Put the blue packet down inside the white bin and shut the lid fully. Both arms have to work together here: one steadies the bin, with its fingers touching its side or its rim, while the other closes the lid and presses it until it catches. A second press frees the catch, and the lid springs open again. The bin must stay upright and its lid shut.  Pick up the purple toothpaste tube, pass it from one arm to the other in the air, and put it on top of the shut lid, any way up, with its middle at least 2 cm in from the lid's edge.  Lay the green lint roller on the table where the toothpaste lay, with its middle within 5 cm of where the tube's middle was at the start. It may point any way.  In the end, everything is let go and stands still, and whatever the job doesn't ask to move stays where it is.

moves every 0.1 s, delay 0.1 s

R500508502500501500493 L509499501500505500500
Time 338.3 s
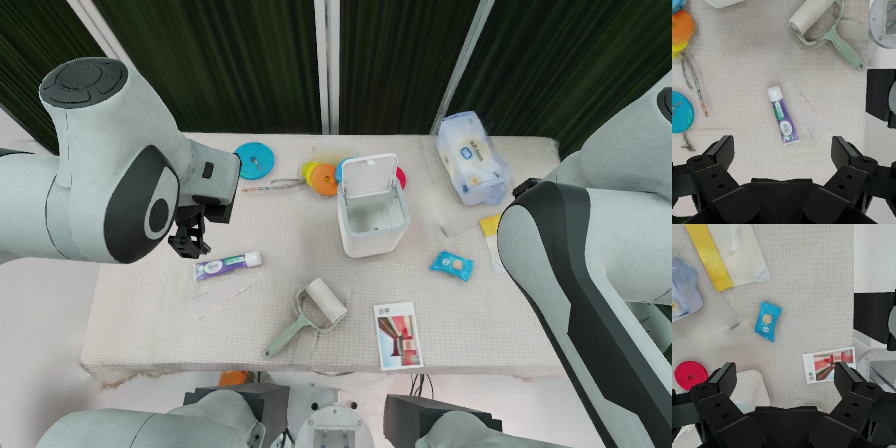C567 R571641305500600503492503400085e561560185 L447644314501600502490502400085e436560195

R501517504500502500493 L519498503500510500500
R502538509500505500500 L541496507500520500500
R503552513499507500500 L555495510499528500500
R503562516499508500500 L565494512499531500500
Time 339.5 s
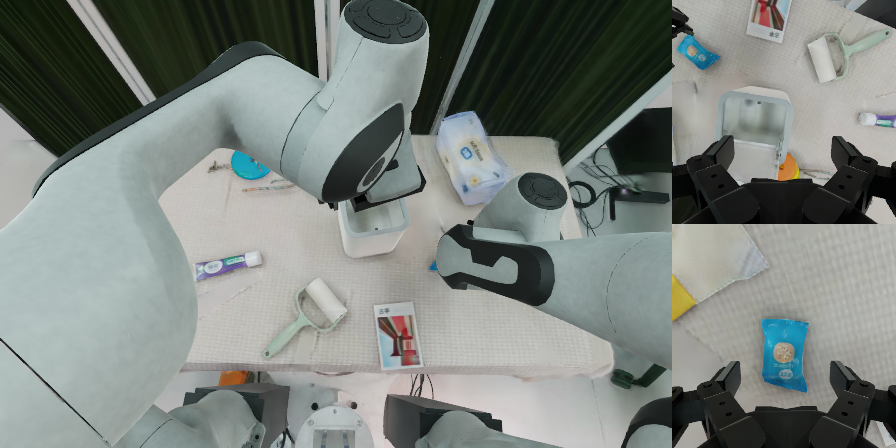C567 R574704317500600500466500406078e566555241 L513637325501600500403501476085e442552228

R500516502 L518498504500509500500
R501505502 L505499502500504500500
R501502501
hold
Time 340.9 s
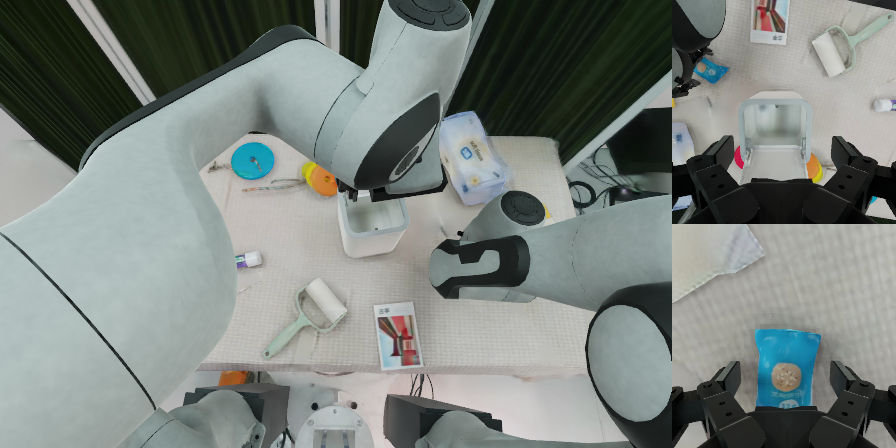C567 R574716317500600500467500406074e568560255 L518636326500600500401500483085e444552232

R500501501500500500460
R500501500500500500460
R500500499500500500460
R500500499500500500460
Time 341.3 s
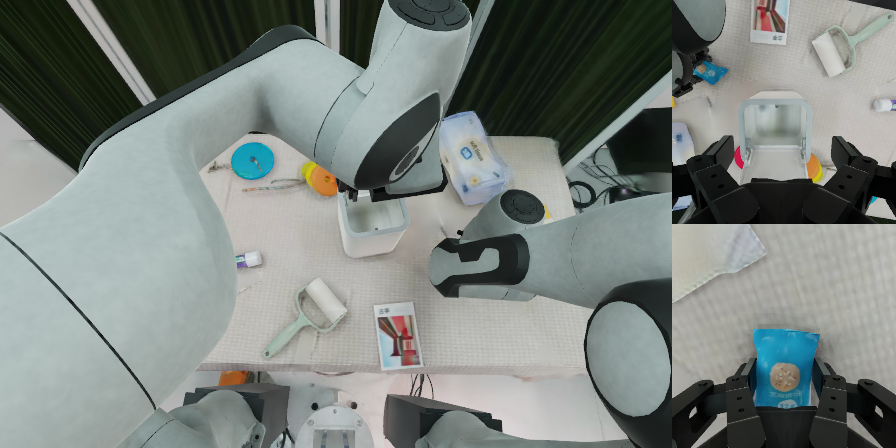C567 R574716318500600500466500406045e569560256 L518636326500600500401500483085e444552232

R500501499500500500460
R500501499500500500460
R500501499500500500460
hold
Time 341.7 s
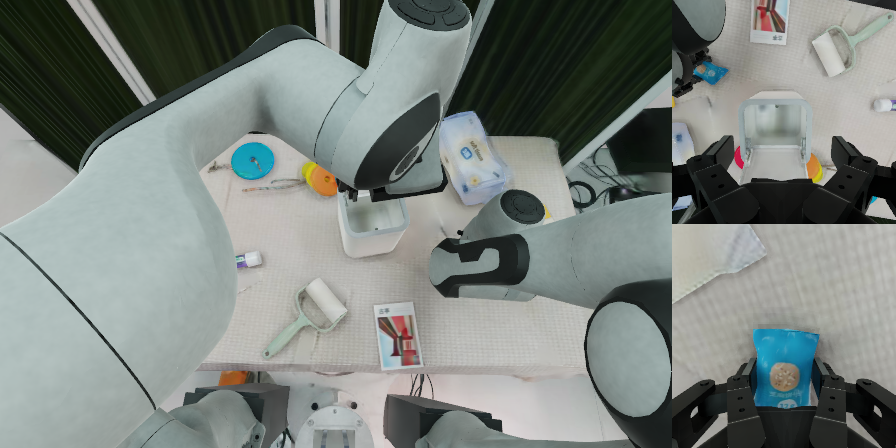C567 R574716318500600501466501406045e568559254 L518636326500600500401500483085e444552232

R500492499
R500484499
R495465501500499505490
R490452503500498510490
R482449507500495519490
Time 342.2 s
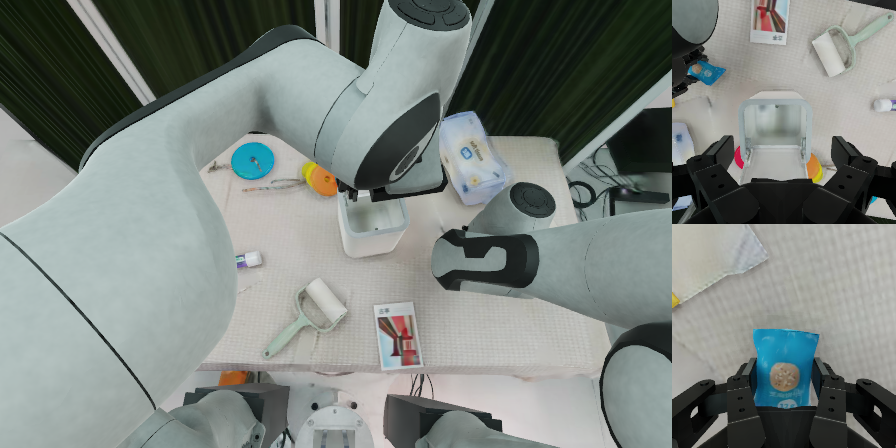C567 R572704318494600500468498405045e567556246 L518636326500600500401500483085e444552232

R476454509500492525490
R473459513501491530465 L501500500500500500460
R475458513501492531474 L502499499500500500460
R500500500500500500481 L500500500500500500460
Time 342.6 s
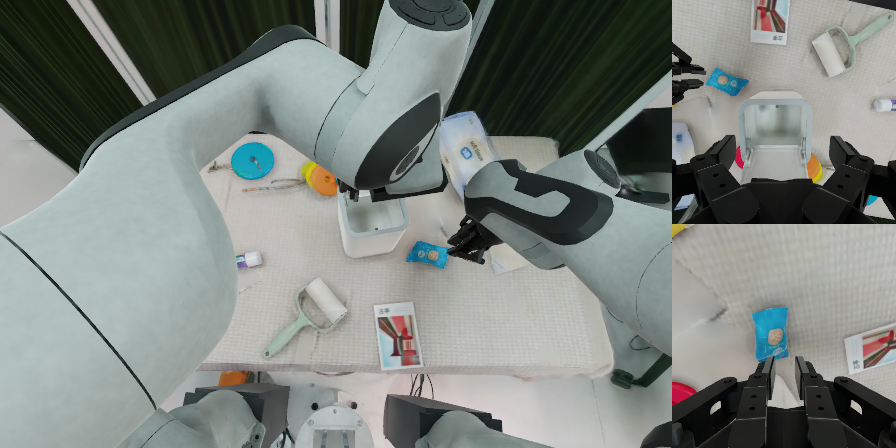C567 R561685322455589497482488402010e566553235 L518636326500600500401500483072e444552232

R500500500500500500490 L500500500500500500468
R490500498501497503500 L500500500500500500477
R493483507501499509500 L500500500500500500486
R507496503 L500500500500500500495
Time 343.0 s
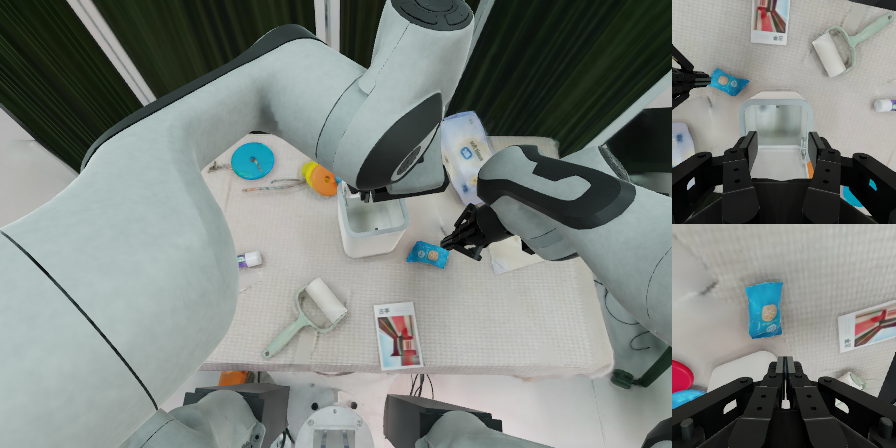C567 R563685323455589498481488402001e566553235 L518636326500600500401500483040e444552232

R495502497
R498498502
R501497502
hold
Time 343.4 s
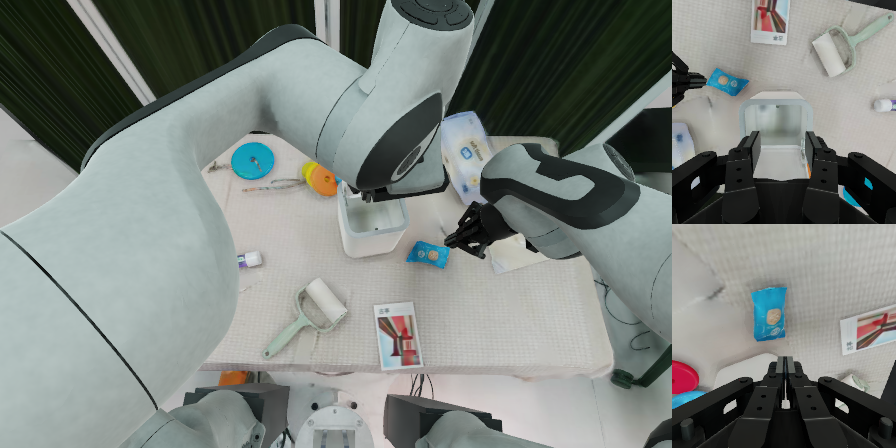C567 R562685322456590497482488402001e566553235 L518636326500600500401500483040e444552232

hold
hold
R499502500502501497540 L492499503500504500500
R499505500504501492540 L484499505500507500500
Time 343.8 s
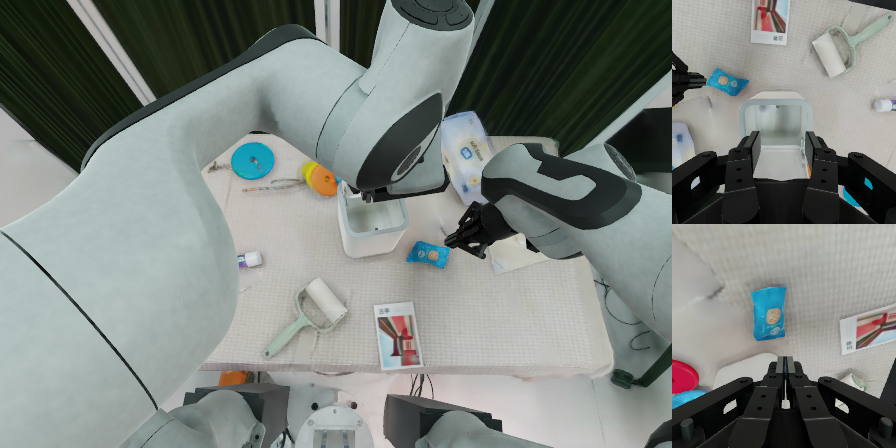C567 R562685322456590498482489402005e566553234 L517636326500600500401500486040e444552232

R497512498508502482540 L470497509500511500500
R496516496510503475540 L463496510500515499500
R496521496512504473540 L471497507500512499500
R498523497512504474540 L483499504500507499500
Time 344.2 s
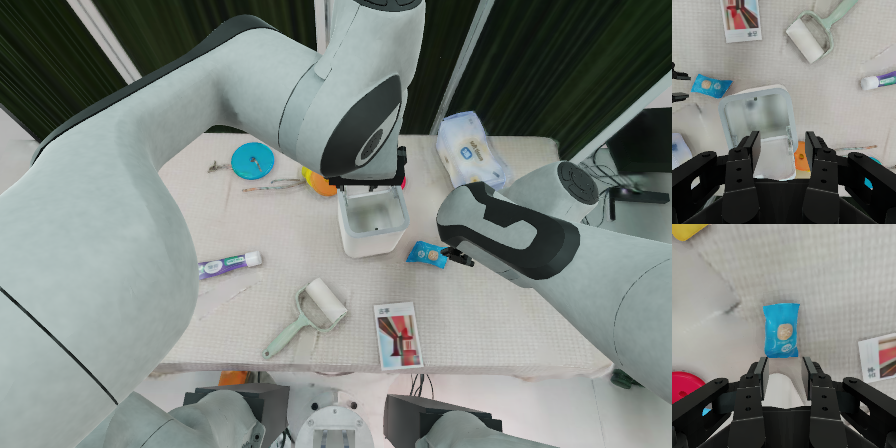C567 R560691321486598513478510403039e563553232 L504635330500600500400500503040e441552230

R502530503508503481539 L497500500500503500500
R502536506505501488531
R502531509503500494522e530511549
R498527507502500497513e531512542
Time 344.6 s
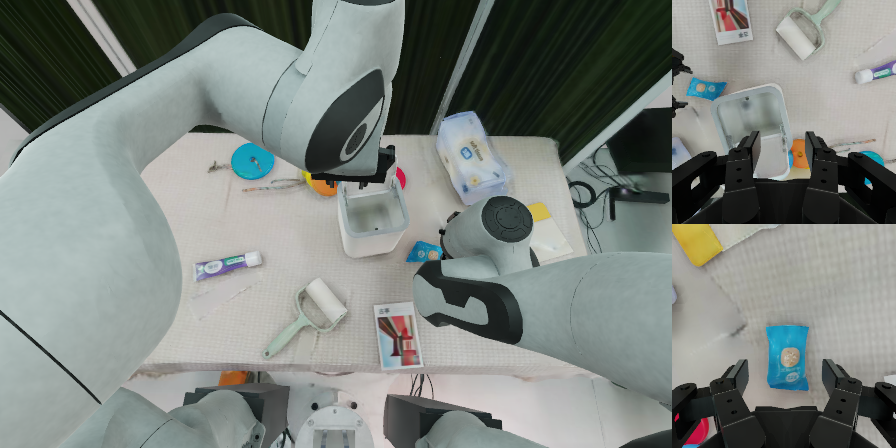C567 R562700323505598520478521405073e563554239 L503635330500600500400500505040e441552230

R495521502502500499505e523509530
R497515500e516507520
R500506500
R499500501
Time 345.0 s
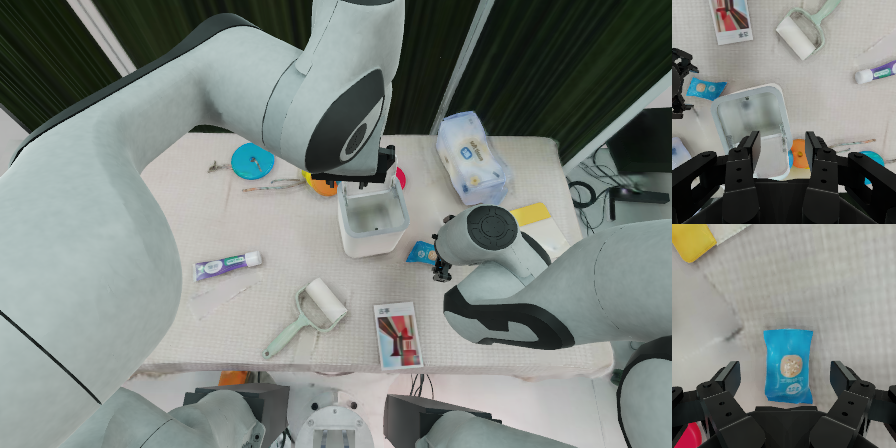C567 R561706323505598521478522405078e569557247 L503635330500600500400500505040e441552230

R498499501
R498500500
hold
hold
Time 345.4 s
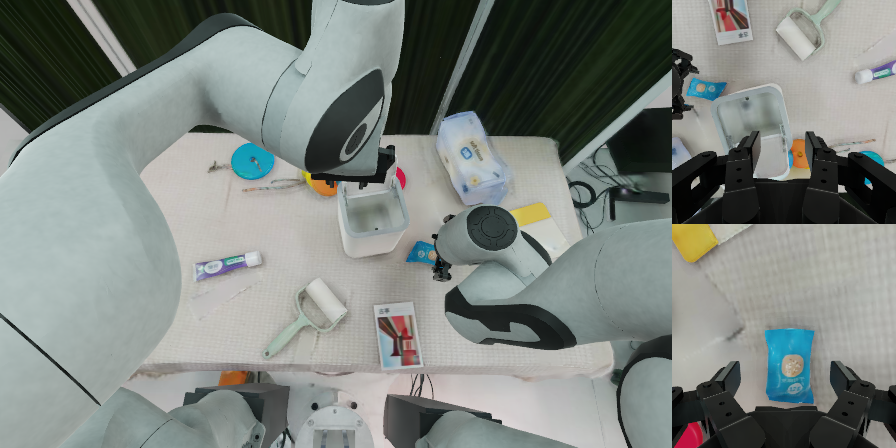C567 R561705323506597522478522405078e569557247 L503635330500600500400500506040e441552229

hold
hold
R497509501499499501500
R493518502498497501500
R495522504
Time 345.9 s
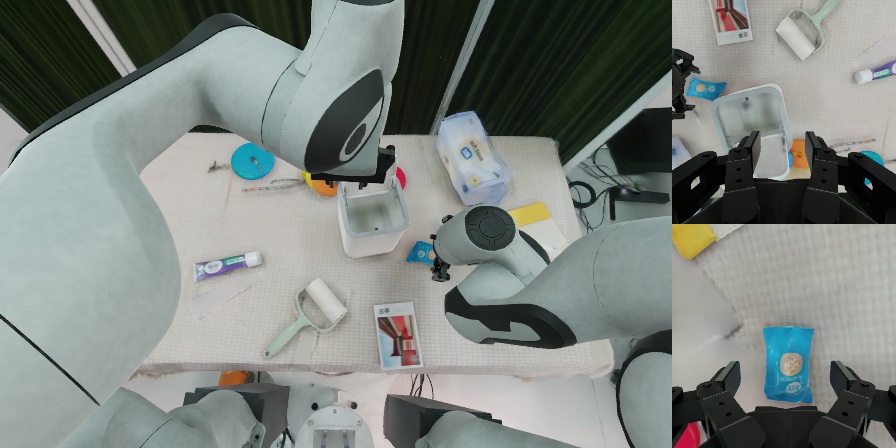C567 R559708323505598520480521404078e570558250 L503635330500600500400500506040e441552229

R500518506
R501508504
R499503501
hold
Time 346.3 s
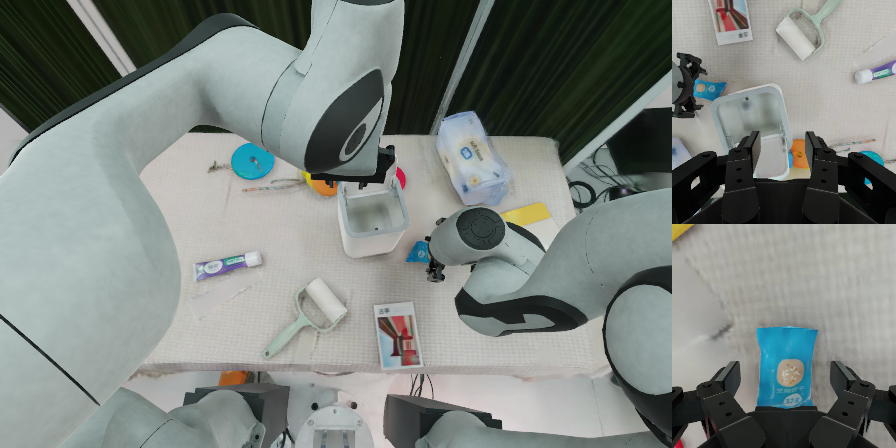C567 R559713325504598520481520404078e573561258 L503635330500600500400500506040e441552229

hold
hold
R501502500
R501505500
R501505501501500501460
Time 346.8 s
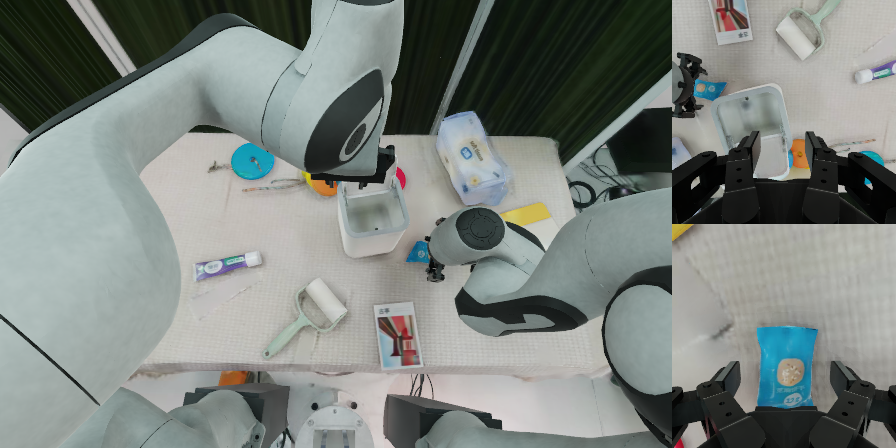C567 R559714324505598520480521404078e573562258 L503635330500600500400500506040e441552229

R500504502500500501460
R500501501500500500460
R499501500500500500460
R500501499500500500460
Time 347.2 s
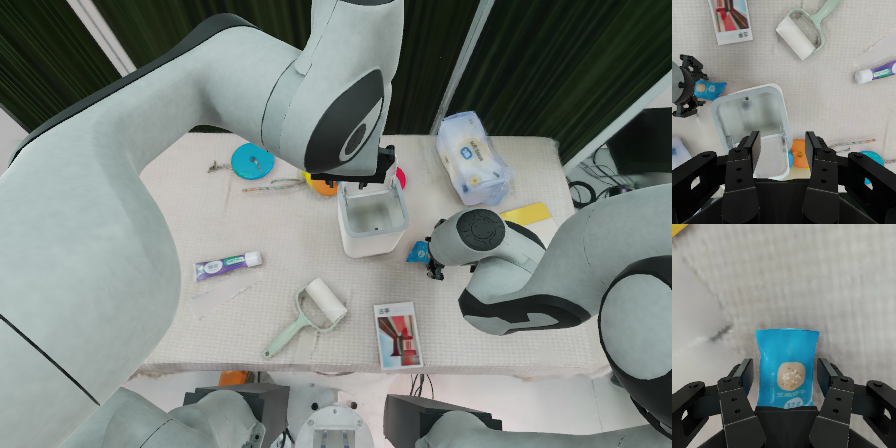C567 R559714325504598521480521404047e573562259 L503635330500600500400500506040e441552229

R501501500500500500460
R501502498499500500460
R501502498499500500460
R500502498500500500460
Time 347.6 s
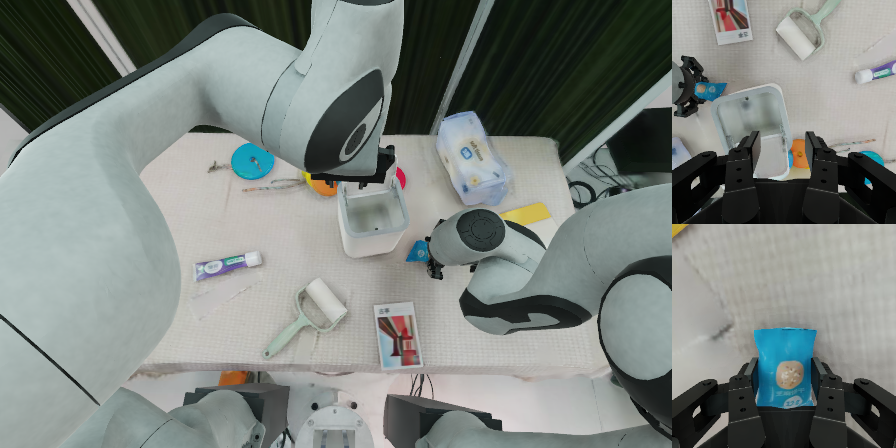C567 R559714325503598521480521404043e573562259 L503635330500600500400500506040e441552229

R500502499
hold
hold
hold
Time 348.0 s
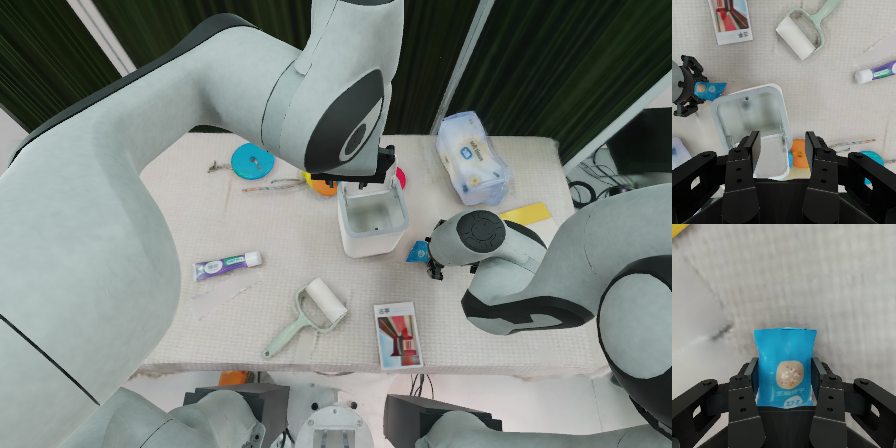C567 R559714325504598521480522404043e573561258 L503635330500600500400500506040e441552229

R500493499
R500484499
R500460499
R500444499
R500431497e441477411
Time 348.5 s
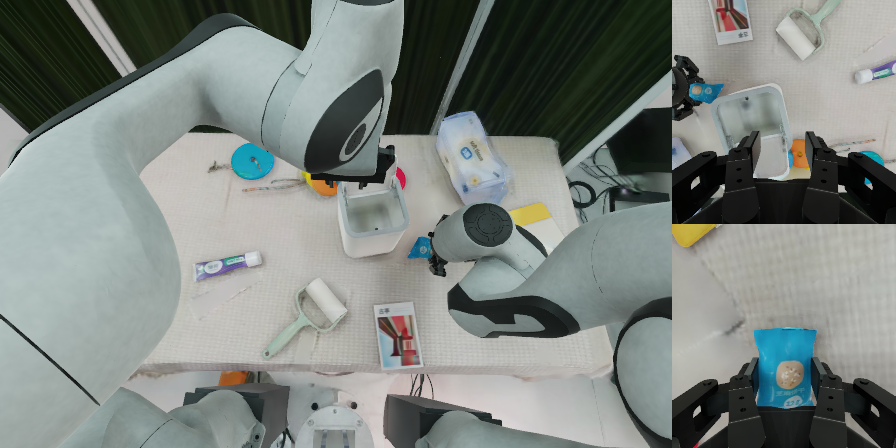C567 R559705326504598522480522405042e569557248 L503635330500600500400500506040e441552229

R501418495e440483398
R501413495498497508490e455488398 L507500497
R495413494497495516490e471493407 L514500494
R490424498496491528490e494497434 L521500492
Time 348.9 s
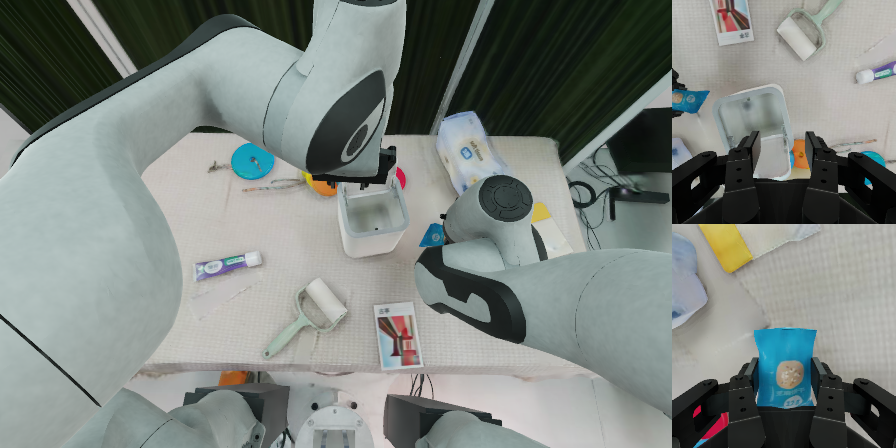C567 R564686326505598519479520404042e560553229 L506635329501600500400501506040e441552230

R489435504496488535490e511499464 L522500493
R493451510496486539490e522499498 L523501494
R501466513496488537490 L523501493
R500481511495490532490 L520500494
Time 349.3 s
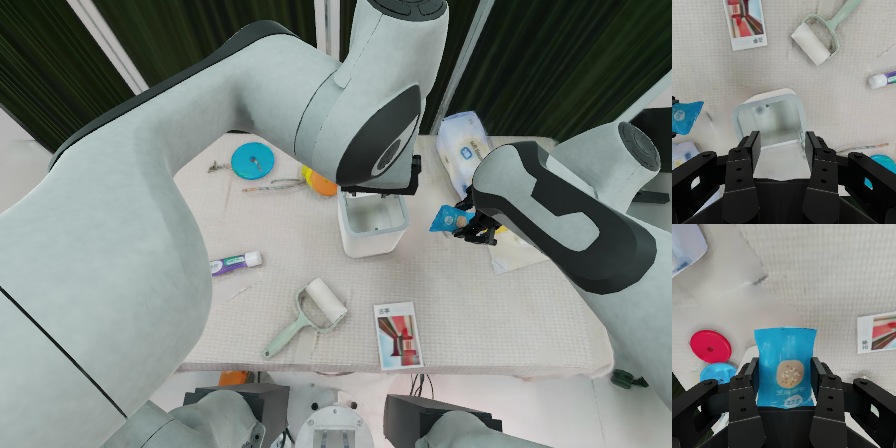C567 R562666328455589509489504401042e563553222 L515635326501600500400501506040e443552231

R492486509496490529490 L516500496
R481483506497491530490 L507500499
R478484504498492530490 L503500500
R464490500498493529490
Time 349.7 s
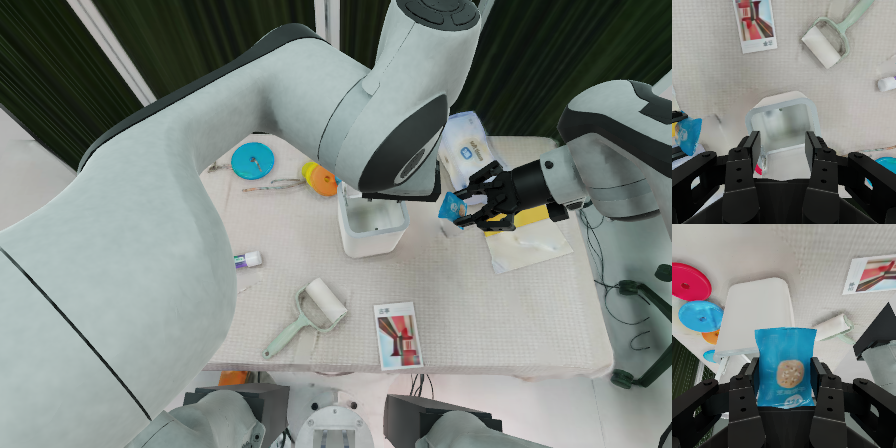C567 R555660329421561495503496400042e570555239 L519635324501600500400501506040e444552232

R456493499498494529490
R445495494499495529490
R441497493500496529490
R447498493500497524490
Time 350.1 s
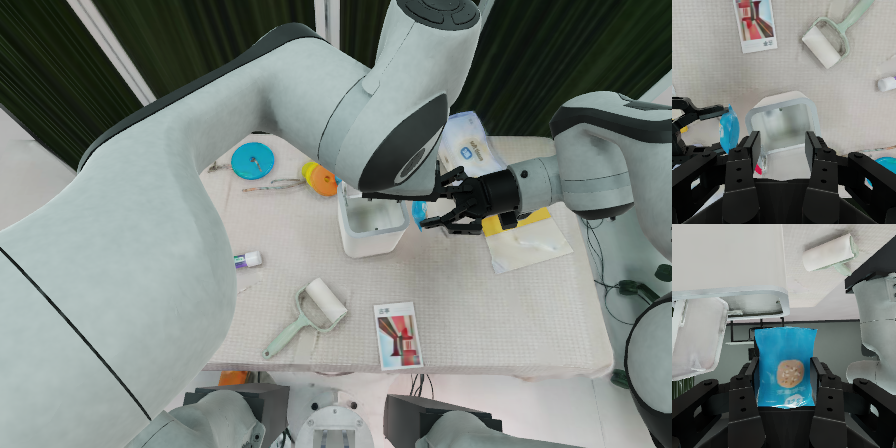C567 R533658326403521487513497401042e573559253 L519635324501600500400501506040e444552232

R456498495500497519490
R474497499501498512490
R484498500501499508490
R494499501500500503490
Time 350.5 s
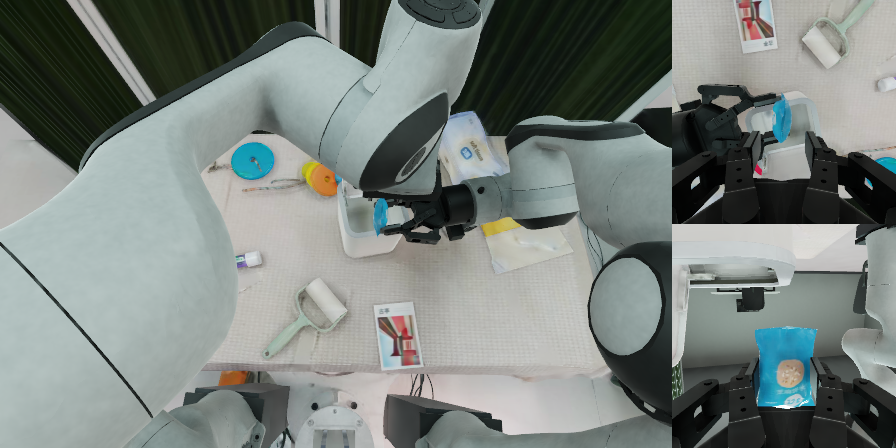C567 R520658325401501483517500401041e573564262 L519635324500600500400501506040e444552232

R499498501
hold
hold
hold
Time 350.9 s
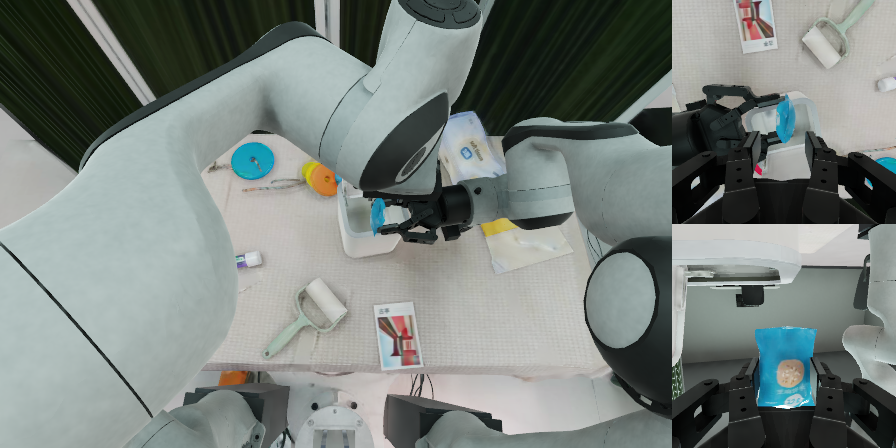C567 R519657325401500483517500401041e573564263 L519635324500600500400500506040e444552232

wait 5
L498509500
L497518500
L497527500
L499529500
L500521500
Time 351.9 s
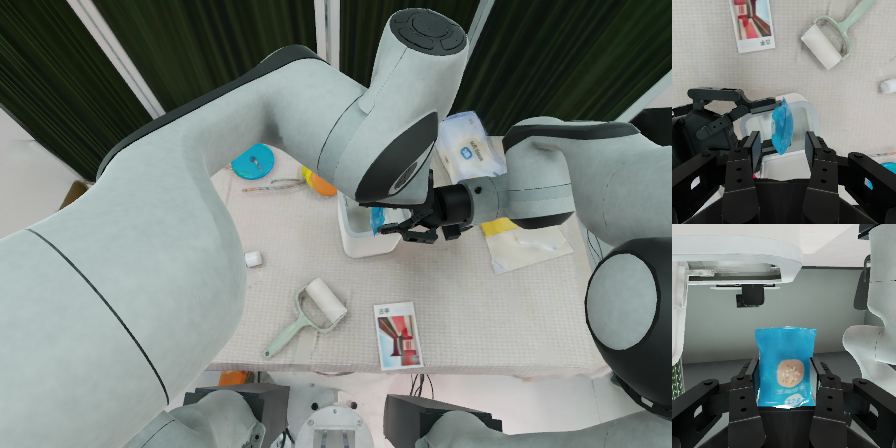C567 R519657325401500483517500401041e573564262 L518644324500600499400500505040e445552233

L500512501
L500504501501501500460
L500502500500501500460
L500502499500500500463
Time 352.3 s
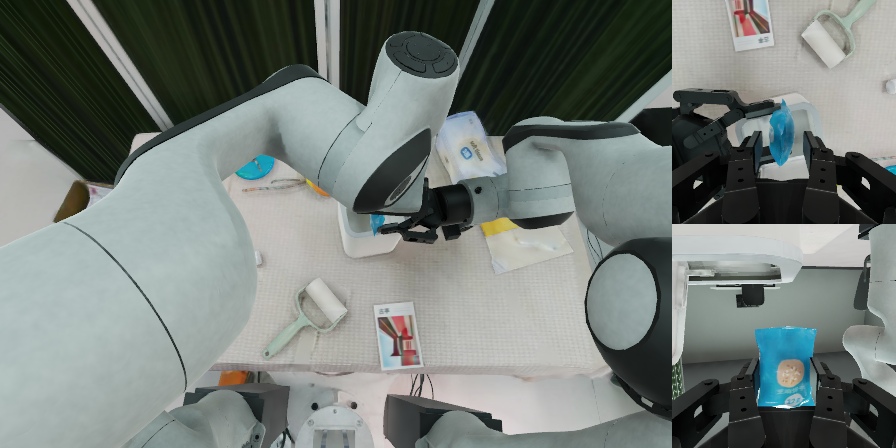C567 R519657325401500483517500401041e573564262 L518648324500600500400500506028e445552234

L500501500500500500472
L500500500500500499481
R499500499500500501461 L501500500500500499489
R498500499500500501463 L501500500500500499491
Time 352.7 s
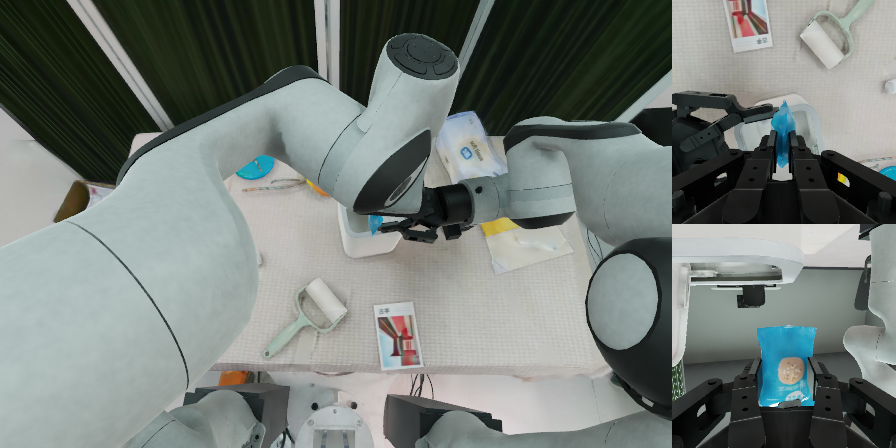C567 R520658325401500484516499401037e573564262 L518648324499600499400499506009e445552234

R498500499501500501463 L501500500501500499491
R499499499501500500463 L502499501501500499491
L502499501
L502500501
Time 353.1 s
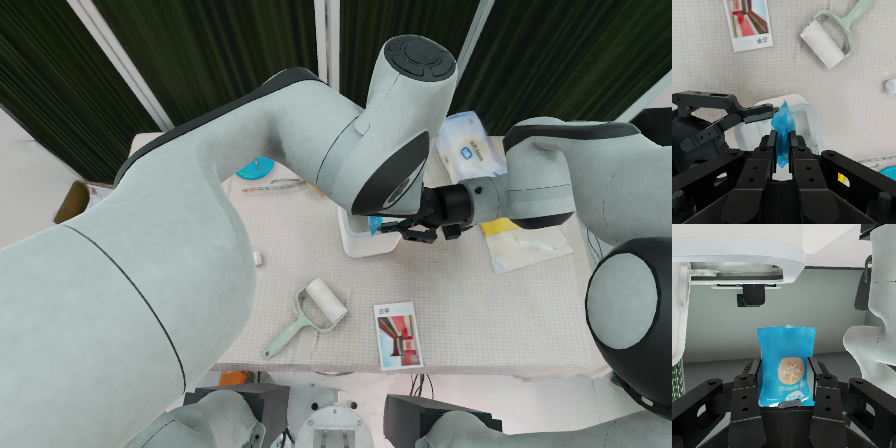C567 R520657325401500484516500401037e573564262 L518648324500600500400500506009e445552234

R499500498
R499500498
R499500499500500500524
R499500499500500500524
R499500499500500500524
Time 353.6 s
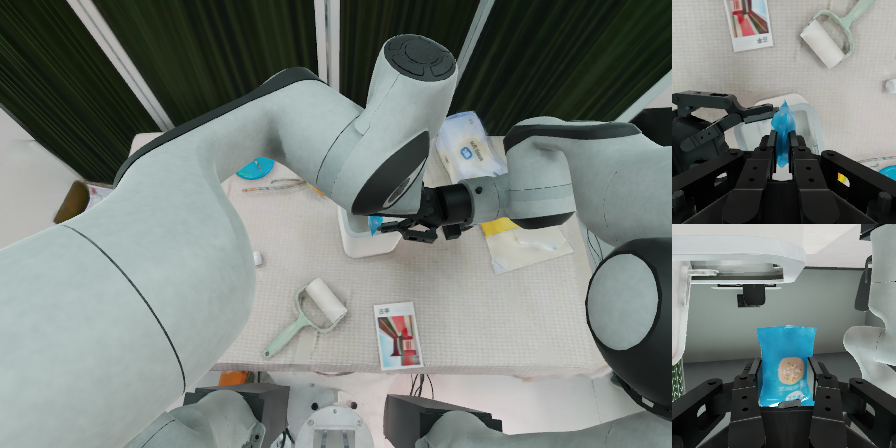C567 R520657325401500484516500401044e573564262 L518648325500600500400500506009e445552234

R500501499500500500517
R510501502500500500508
R519501504
R537502509500501500500
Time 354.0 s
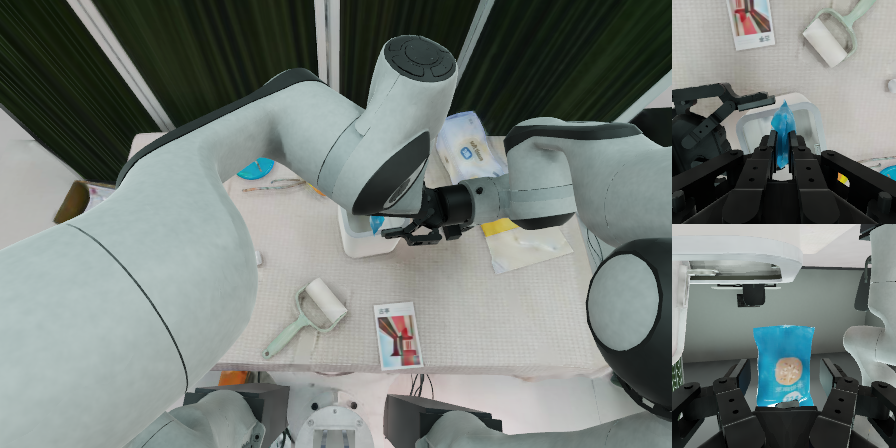C567 R522657325401500484516500401061e575565263 L518648325500600500400500506009e445552234

R548504513499503500500
R545515524499512498500 L500500509500495500491
R534524534500519497500 L501501519500491500491
R519527534500521496500 L504505530499487500491
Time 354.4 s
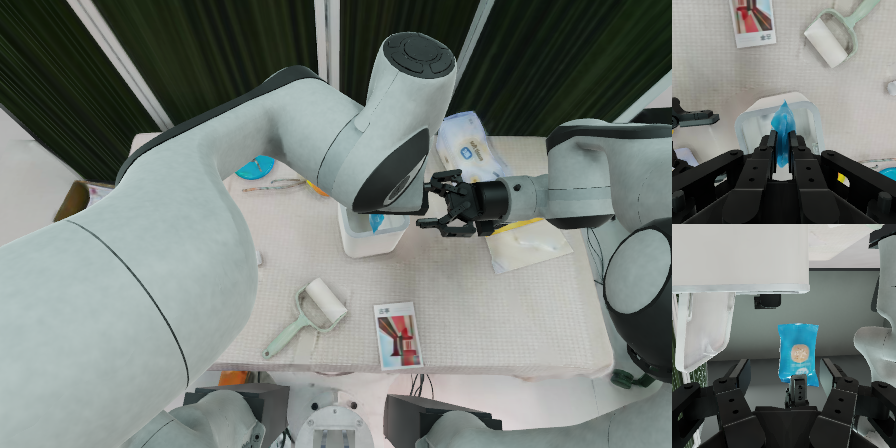C567 R541663335400503502498500400061e580567265 L518648328501600500400501499009e447553237

R513523530500519497500 L505508534499484501491
R509515520500514497500 L503521523500490501491
R506510512500508498500 L501533511501496501491
R503504505 L500545500
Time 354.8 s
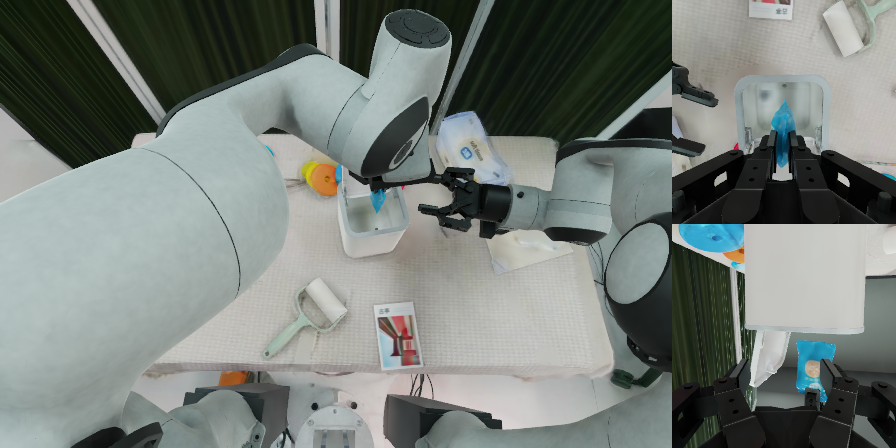C567 R545670344403507522478500403061e581568266 L519656337500600499401500484009e452555247

R501502502 L500548500
L501548500
L501548501
L501543501
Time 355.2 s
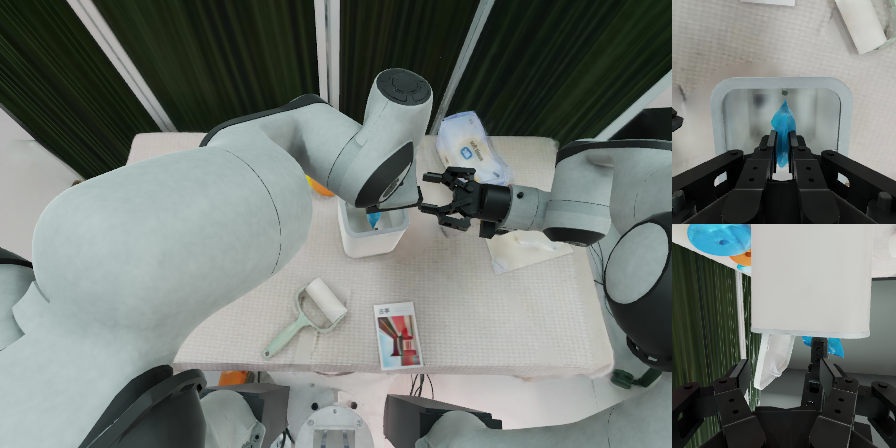C567 R545671345403507523477500403061e581568266 L519677337500600499401500483009e456557254

L501538500
L500527500
L500520501
L500515501
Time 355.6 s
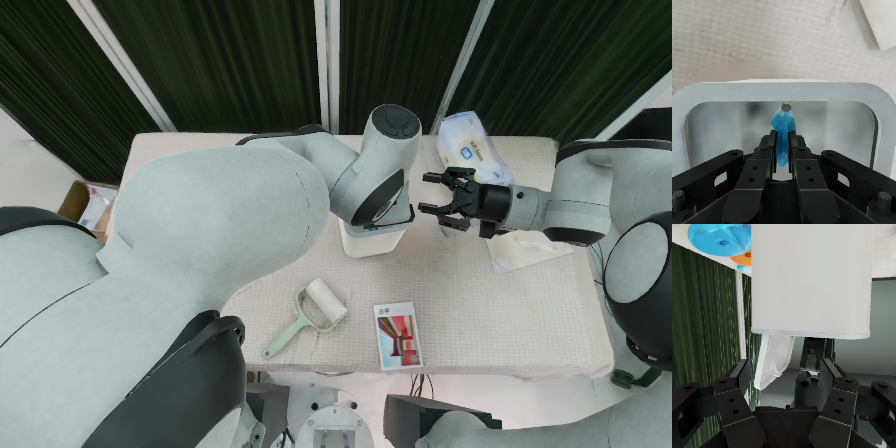C567 R545671345403507523477500403061e581568266 L520690337500600500401500483009e460560260

L500514501
L500509501500499500514
L500503501500499500511
L500499501501500500511
